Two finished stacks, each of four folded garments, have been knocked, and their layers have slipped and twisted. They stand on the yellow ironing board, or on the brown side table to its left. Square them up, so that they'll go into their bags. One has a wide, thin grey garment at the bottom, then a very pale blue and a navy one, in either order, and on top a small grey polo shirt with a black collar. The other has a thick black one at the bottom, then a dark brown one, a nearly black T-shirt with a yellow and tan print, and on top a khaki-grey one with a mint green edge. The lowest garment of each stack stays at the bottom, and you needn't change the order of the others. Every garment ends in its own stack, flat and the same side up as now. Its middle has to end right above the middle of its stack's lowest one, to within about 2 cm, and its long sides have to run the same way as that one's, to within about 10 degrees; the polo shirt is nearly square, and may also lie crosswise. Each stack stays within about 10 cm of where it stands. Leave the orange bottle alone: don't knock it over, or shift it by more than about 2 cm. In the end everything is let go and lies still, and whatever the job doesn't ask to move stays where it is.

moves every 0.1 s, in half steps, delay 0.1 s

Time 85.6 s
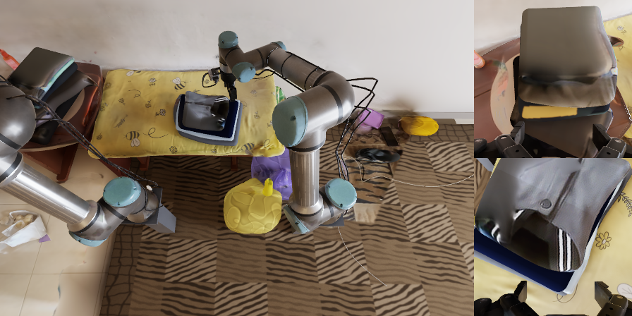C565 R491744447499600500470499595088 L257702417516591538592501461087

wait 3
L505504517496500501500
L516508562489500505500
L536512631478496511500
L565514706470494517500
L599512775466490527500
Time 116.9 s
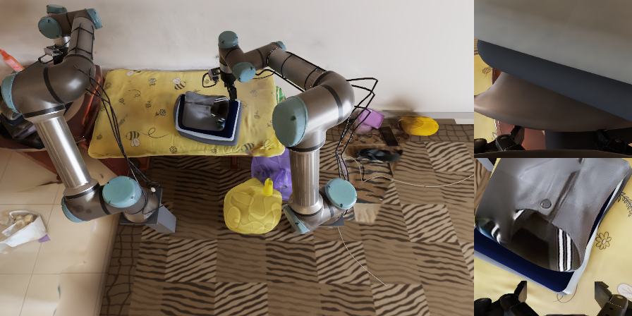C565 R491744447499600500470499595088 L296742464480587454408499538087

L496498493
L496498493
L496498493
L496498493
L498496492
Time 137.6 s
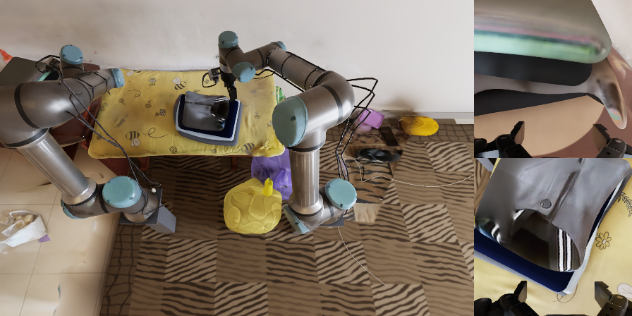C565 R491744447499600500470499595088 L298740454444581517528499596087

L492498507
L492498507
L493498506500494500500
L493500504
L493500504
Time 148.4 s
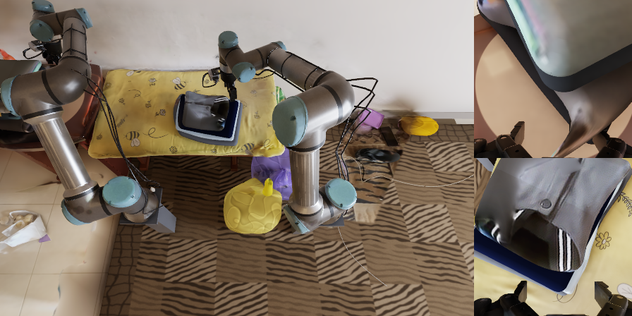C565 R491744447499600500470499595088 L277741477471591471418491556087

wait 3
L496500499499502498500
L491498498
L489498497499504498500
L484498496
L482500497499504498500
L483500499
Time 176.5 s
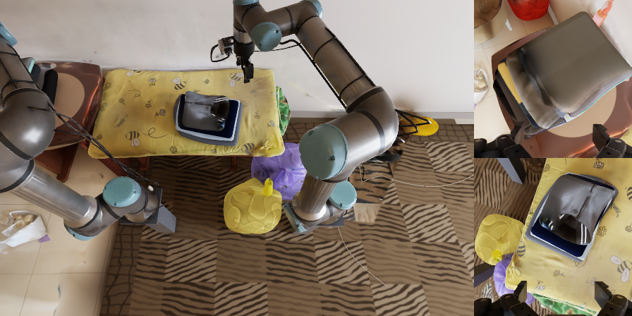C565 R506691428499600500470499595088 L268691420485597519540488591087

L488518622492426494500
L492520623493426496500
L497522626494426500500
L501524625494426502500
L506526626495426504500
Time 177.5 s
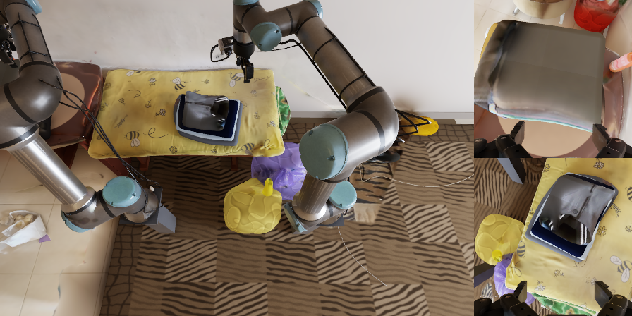C565 R506691428499600500470499595088 L268698456477597500467493594087

L527532605502438514500
L529532600502442514500
L529532593503446516500
L532532589503448516500
L532530580504452515500
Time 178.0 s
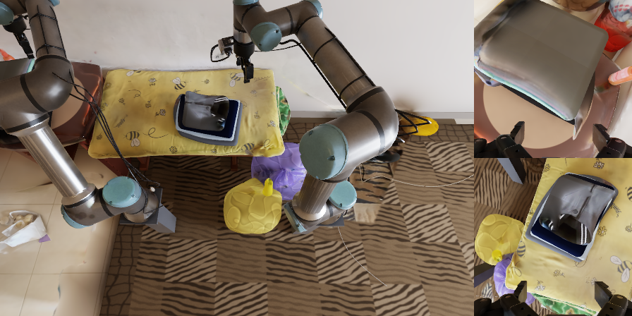C565 R506691428499600500470499595088 L272702472472596492440489579087

L532528574504456515500
L530526566504462515500
L528524559504466513500
L525522549503472512500
L521518542503476510500
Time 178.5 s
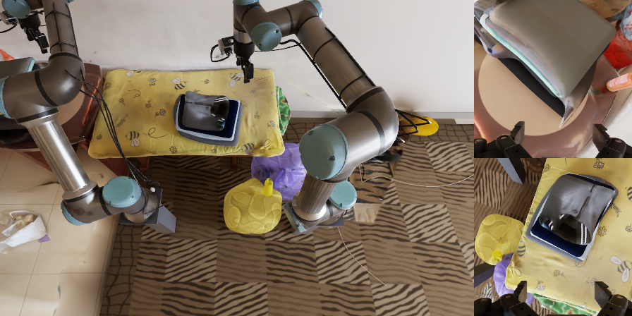C565 R506691428499600500470499595088 L276707484466593487424481562087

L518514532502482508500
L513510523502486506500
L508506514501492504500
L504504507
L503502503
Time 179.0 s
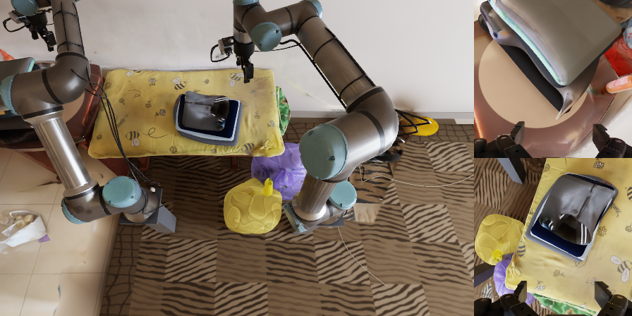C565 R506691428499600500470499595088 L278708487464592486420478556087

hold
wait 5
L496512499
L491522498499498498500
L485534498
L482542497497498497500
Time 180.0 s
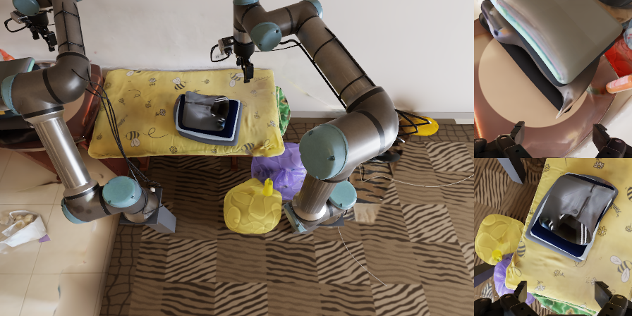C565 R506691428499600500470499595088 L278710488464592485420478556087

L480546497
L480544497
L480546497497498497500
L480546497
L480546497497496497500
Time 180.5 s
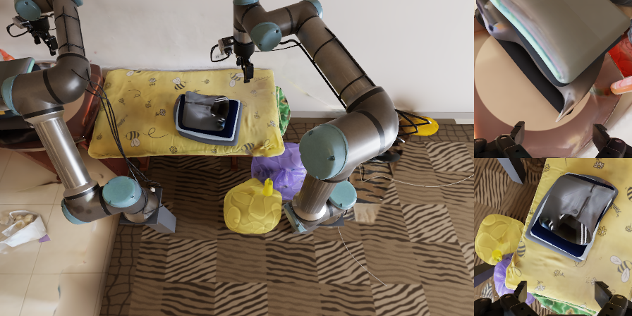C565 R506691428499600500470499595088 L276716488465592484419479555087

L480548497
L480548497
L480544497497498497500
L480544497
L480546497497498497500
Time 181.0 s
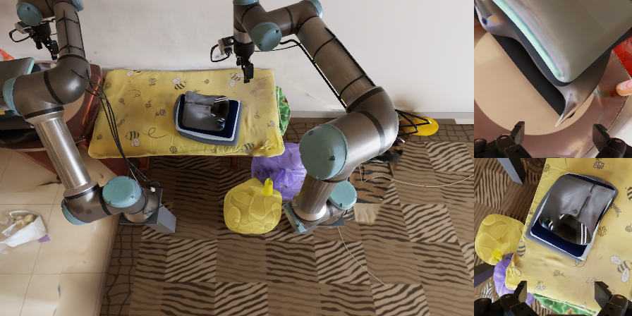C565 R506691428499600500470499595088 L273722487467593482418481554087

L480544497
L480544497497496497500
L480546497
L480544497
L482544497497498497500
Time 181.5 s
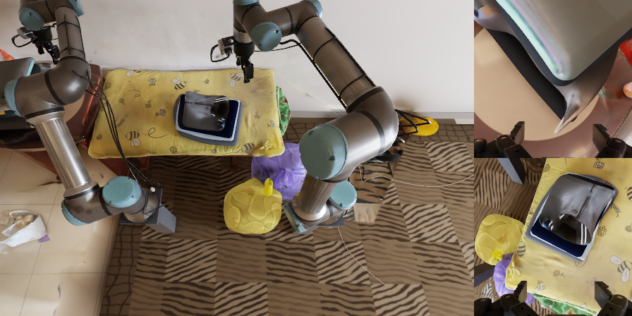C565 R506691428499600500470499595088 L271729487468593480417484554087

L484544496496498495500
L486546496494498495500
L488548495494496495500
L490548495494496495500
L490546495494496495500
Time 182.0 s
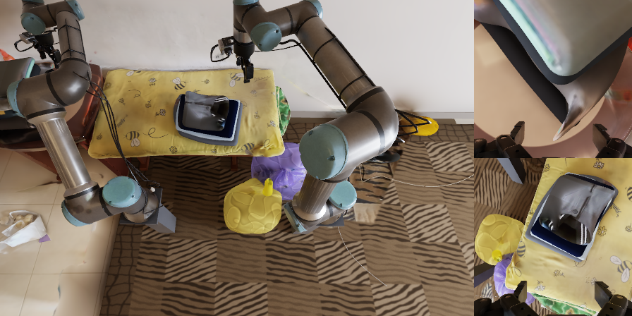C565 R506691428499600500470499595088 L269737486471593477416487553087

L490538495494496495500
L491532490496498495500
L491526484496498495500
L491522482
L493516477
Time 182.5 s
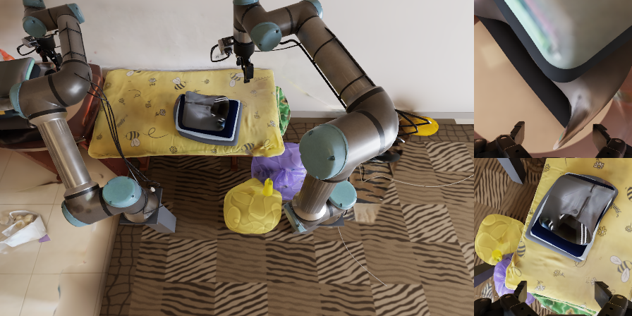C565 R506691428499600500470499595088 L267742485473593475415490552087

L495512476
L498504480
L498492480
L500486479
L498482478
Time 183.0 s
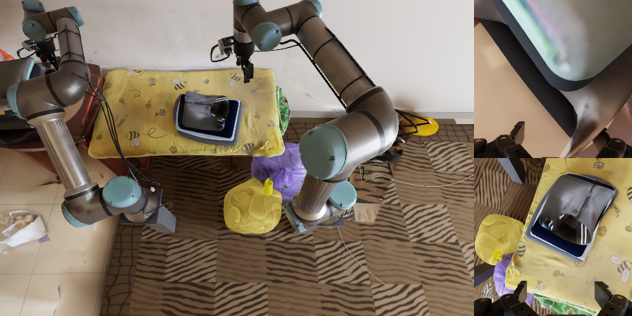C565 R506691428499600500470499595088 L267744482474593474415491552087

L497480476
L494482479
L493484483
L492488488
L491490490
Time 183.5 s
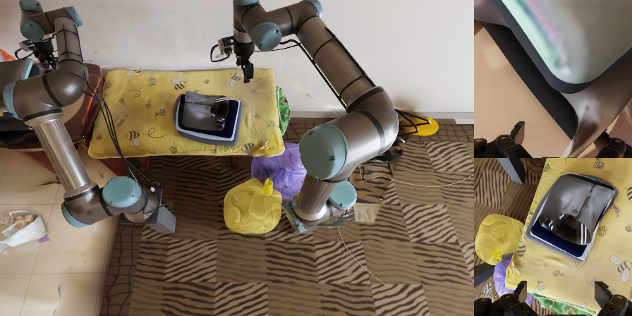C565 R506691428499600500470499595088 L267742480474593474415491552087

L491490490
L489490491
L491492492
L490492495
L490492495
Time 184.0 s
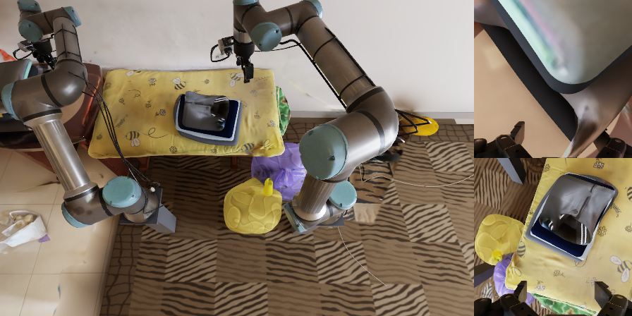C565 R506691428499600500470499595088 L266741479474593474415491552087

L490492495
L490492495
L491492496
L493494496
L493494498
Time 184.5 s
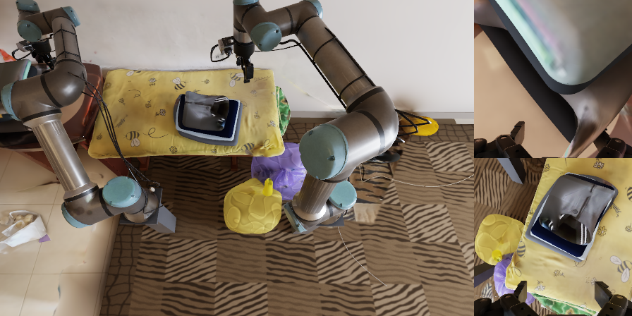C565 R506691428499600500470499595088 L265741478474593474415491552087

L496496499
L498496499
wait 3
L502500508
L505502517499500498500
L512484528502500501500
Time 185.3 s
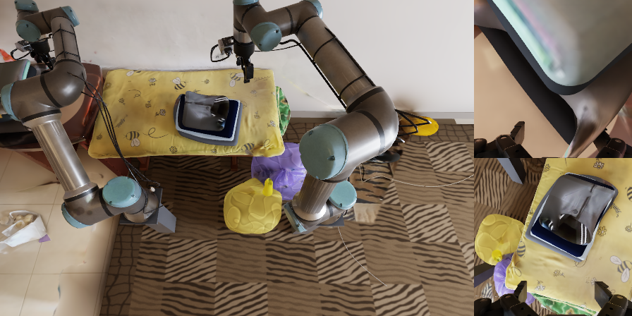C565 R506691428499600500470499595088 L264740478474593474415491552087

L519468538507502502500
L535428534510504505500
L546390528512506507500
L563360509512508505500
L578342490511508503500
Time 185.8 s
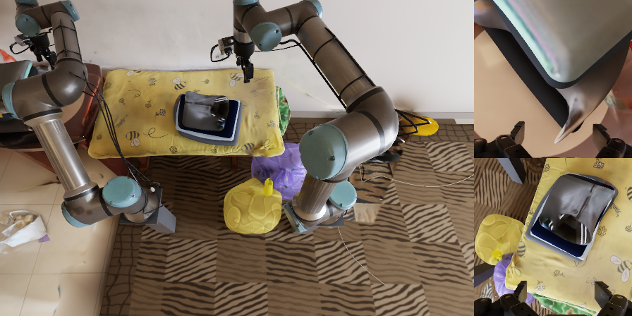C565 R506691428499600500470499595088 L267732482472593478416487552087

L595348468508510500500
L579386471504508499500
L586394460501508498500
L591396455499508498500
L603388447499510496500
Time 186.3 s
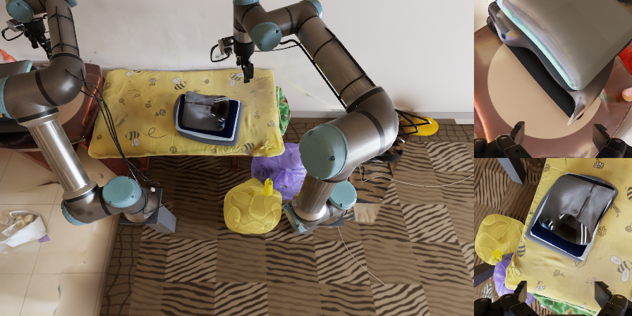C565 R506691428499600500470499595088 L280710478471594483418485556087

L612380440499510496500
L617376437499510496500
L592406450499508498500
L565436466
L538466481
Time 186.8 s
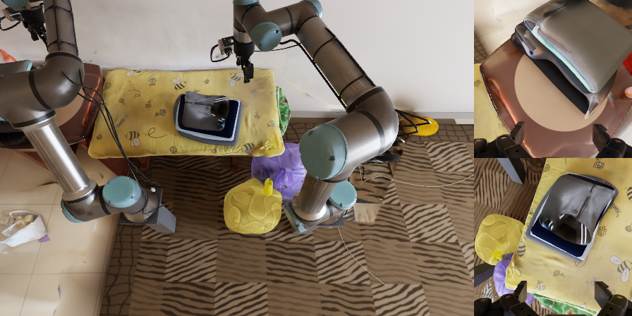C565 R506691428499600500470499595088 L295693470471594484421486560087

L521484492
L512494497
L508498500
L504502501
L502502501
